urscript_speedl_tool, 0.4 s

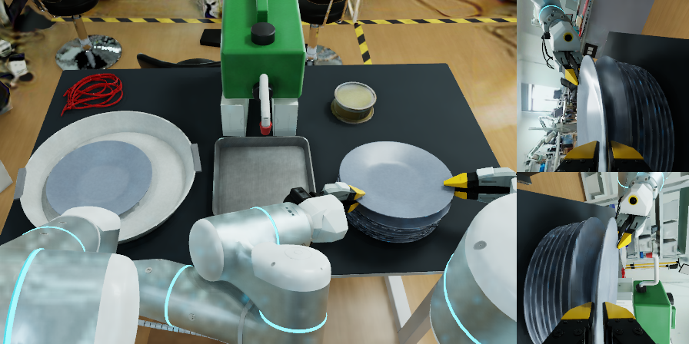R 419 739 565, -92 33 21, -30 -94 19, 8. L 221 744 539, 81 36 46, -24 92 -31, 8. Camera 845, 1 78 63, 100 -1 0

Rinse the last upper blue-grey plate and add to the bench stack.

speedl(in_tool([-0.001, -0.006, 0.003, 0.72, -0.01, 0.01]), a=5) # right
rq_move(212) # right
speedl(in_tool([0.003, -0.002, 0.003, -0.72, 0.01, 0.02]), a=5) # left
rq_move(212) # left
